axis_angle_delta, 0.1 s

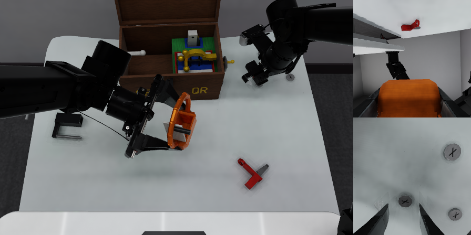R 420 -238 31, 15 9 -98, 46 -89 -1, 39. L 230 -19 158, -32 -88 -36, 93 -36 5, 72. Camera 5 2 691, 43 -2 -90, -5 -100 0

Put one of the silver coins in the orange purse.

right position: 0.1 0.1 -1.7; rotation: 0.00 0.69 -0.73 0.5; gripper: 4.0
left position: 0.0 0.0 0.0; rotation: 0.65 -0.46 0.61 0.1; gripper: 6.1
